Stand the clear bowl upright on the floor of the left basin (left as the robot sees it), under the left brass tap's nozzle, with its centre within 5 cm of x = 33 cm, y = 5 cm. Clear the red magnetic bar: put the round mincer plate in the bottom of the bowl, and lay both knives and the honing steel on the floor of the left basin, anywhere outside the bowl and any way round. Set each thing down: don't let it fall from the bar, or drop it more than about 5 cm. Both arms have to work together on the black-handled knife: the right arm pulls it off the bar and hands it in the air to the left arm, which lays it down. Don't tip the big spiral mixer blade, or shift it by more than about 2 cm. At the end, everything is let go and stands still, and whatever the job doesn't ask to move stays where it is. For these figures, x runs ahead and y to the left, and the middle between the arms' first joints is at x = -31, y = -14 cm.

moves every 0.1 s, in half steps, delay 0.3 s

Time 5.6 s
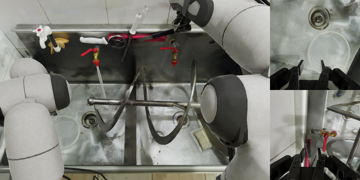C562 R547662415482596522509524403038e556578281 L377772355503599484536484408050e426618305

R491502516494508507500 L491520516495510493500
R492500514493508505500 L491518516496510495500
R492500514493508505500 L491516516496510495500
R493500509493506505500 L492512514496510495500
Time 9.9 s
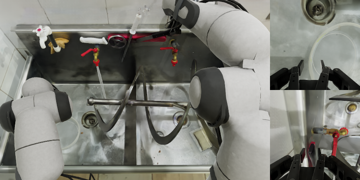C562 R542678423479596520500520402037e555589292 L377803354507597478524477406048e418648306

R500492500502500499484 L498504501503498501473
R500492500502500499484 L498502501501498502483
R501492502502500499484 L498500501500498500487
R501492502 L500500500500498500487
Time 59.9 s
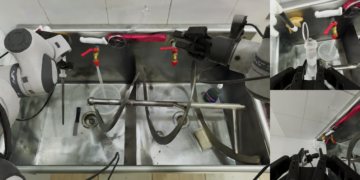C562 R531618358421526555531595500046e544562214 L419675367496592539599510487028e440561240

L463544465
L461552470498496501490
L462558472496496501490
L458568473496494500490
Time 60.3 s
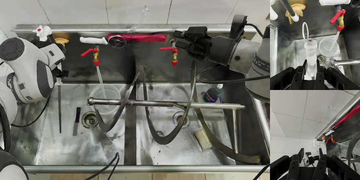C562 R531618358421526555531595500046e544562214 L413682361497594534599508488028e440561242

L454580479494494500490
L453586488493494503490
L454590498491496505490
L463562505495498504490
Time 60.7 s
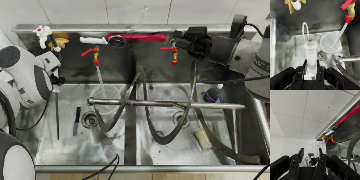C562 R531618358421526555531595500046e544562214 L408691356498595530599505491028e440562247

L461564510495496504490
L460568513495496504490
L456578514493496505490
L464564511495496504490
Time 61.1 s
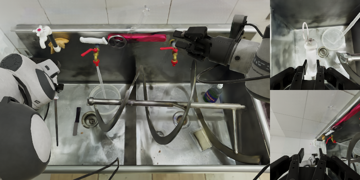C562 R531618358421526555531595500046e544562214 L403705355497597524600505493028e441566260

L464570511493496505490
L462574512493496505490
L458582514493496503490
L466566511494496502490
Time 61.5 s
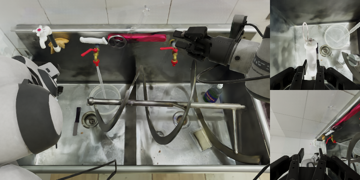C562 R531618358421526555531595500046e544562214 L399714355496598519600505495028e442571270

L464570511494496502490
L464574511494494502490
L462582512492494501490
L467566508494496500490
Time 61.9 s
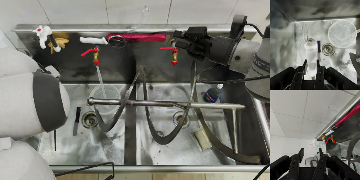C562 R531618358421526555531595500046e544562214 L394725356495599514600506496028e441577280

L469572509494496500490
L474576510493494498490
L474586510490494497490
L481566507492494496490
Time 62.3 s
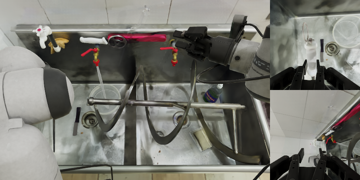C562 R531618358421526555531595500046e544562214 L389735358493599509600508497028e439585288

L485572506490492495490
L489578506489492493490
L492588507486492492490
L494570507489492493490
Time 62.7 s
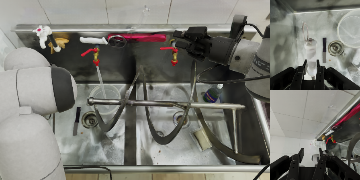C562 R531618358421526555531595500046e544562214 L386746359492600504600508497028e437595296

L492576507489492493490
L494580507487494494490
L494590507485494493490
L493570503488494496490
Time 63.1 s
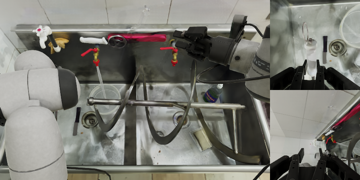C562 R531618358421526555531595500046e544562214 L385758360494600498600506497028e436604302

L491576504488494496490
L491580504487494494490
L491590504485494493490
L488568502488494496490
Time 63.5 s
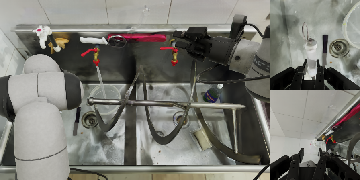C562 R531618358421526555531595500046e544562214 L385769361496600492600504498028e435615306

L488574502489494498490
L490578502489494498490
L492574501489494498490
L489582500490494497490
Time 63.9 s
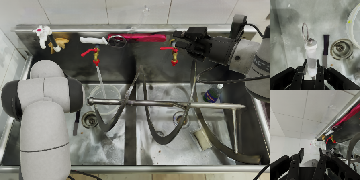C562 R531618358421526555531595500046e544562214 L385780361498599486600501498028e433627309

L489584498493494498490
L487566499495494498490
L487562499497494499490
L489554498497494499490
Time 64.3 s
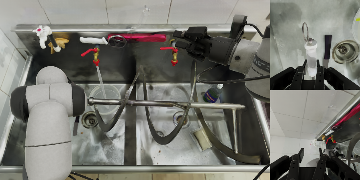C562 R531618358421526555531595500046e544562214 L385791362499598481600501498028e432638310

L489550498497494499490
L490538497497494499490
L490534497497494499490
L490528497497494499490
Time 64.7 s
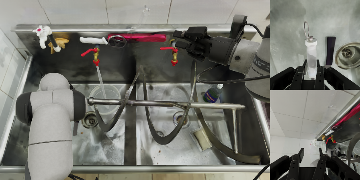C562 R531618358421526555531595500046e544562214 L385802362499598480600500498028e430649309

L490524497497494499490
L490520495500494500490
L490520495500494500490
L490518495500492500490
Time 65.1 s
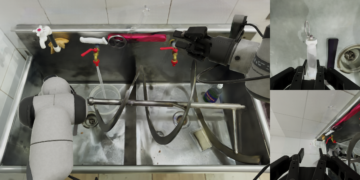C562 R531618358421526555531595500046e544562214 L385807362499598479600500497028e429654309

L488518496500492500490
L488512496500492500490e467510491
L490508495499492498490e469504490
L490502495499492498490
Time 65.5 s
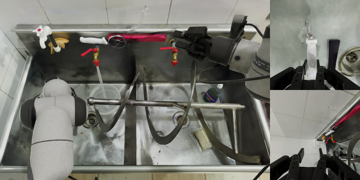C562 R531618358421526555531595500046e544562214 L385809362499598479600500497028e429657308

L488498496499492498490
L490498495500494500490
L492498495498494501490
L493498494
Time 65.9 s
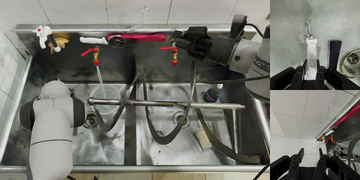C562 R531618358421526555531595500046e544562214 L384811362500598480600500497028e427658307

L496496495
L499496496
L501496497
L504496499
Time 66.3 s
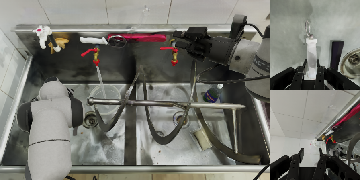C562 R531618358421526555531595500046e544562214 L383811362500598479600500500028e426659307

L504496499
L504494499
L502494499
L501494497
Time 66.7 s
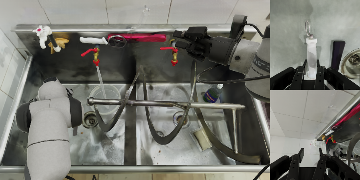C562 R531618358421526555531595500046e544562214 L383811362500598479600500500028e425659307

L501494497
L501496497
L501498497
L500498496
L500498496
L500498496
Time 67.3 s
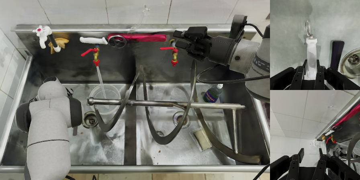C562 R531618358421526555531595500046e544562214 L383810362500598479600500500028e425658307

hold
L499498498500500500519
L498500501500500500519
L498500501500500500519
L497502499500500500512
L499504496
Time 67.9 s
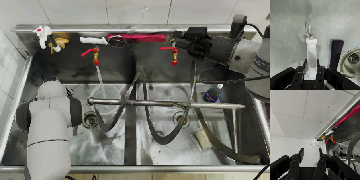C562 R531618358421526555531595500046e544562214 L384810361500598479600500500031e425658307

L499506496
L499506498
L498504501
L498504501
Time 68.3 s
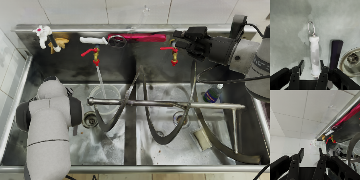C562 R531618358421526555531595500046e544562214 L384810361500598478600500500047e425657307

L498504501
L498504501
L498504501
L498504501
L498504501
L499494503
L498484505
L500458511502502499500
L503430514
L514394514506508500500
L528366511510514498500
L543348501516522498500
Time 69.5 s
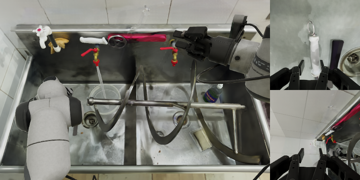C562 R531618358421526555531595500046e544562214 L383808362500598479600500501047e426655307

L558338489520526497500
L571334478522530496500
L562374472518522496500
L563374470518524496500
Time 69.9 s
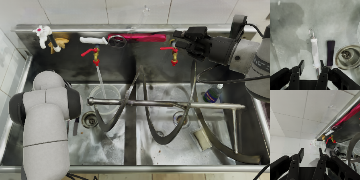C562 R531618358421526555531595500046e544562214 L384793367498599484600501494047e428641309

L564370472520526497500
L566356477525530497500
L571340478526532497500e498334422
L556374479520524497500e494370432
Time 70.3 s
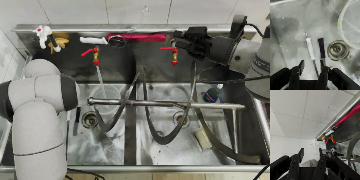C562 R531618358421526555531595500046e544562214 L391774366497600494598501481047e431618306

L554370478520524497500
L551366481521528499500
L558354485523534500500
L569346491520538503478
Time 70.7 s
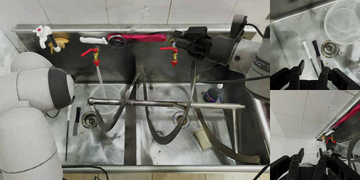C562 R531618358421526555531595500046e544562214 L399758365498600503595503470047e432602300

L577342495518540504478
L584342501515544505481
L587346504512546508491
L591352502507546508500
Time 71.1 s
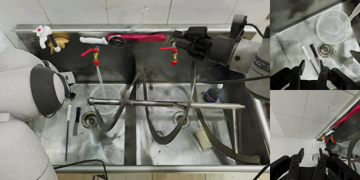C562 R531618358421526555531595500046e544562214 L407741365500599512590505457038e433588289

L593354504505546509500
L589356503504546509500
L584358503504546509500
L582358503504546509500
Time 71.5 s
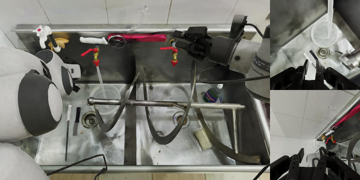C562 R531618358421526555531595500046e544562214 L419720368500598518579511439024e438576277

L583360505506546511500
L585366511506546511500
L586372519504546509500
L579396534504542509500
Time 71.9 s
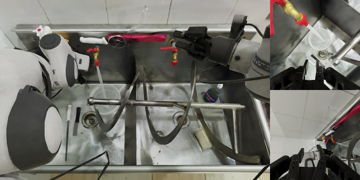C562 R531618358421526555531595500046e544562214 L432701371500598520563515424024e443568265

L570418551502538510500
L560442557501532508500
L556462569501530508500
L554474580500528506500
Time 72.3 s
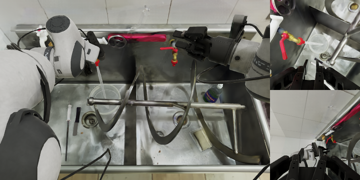C562 R531618358421526555531595500046e544562214 L445684374500598522545519413024e446564256

L556484592498528507500
L541492576498520505500
L543494580498520507500
L546492583500522506500
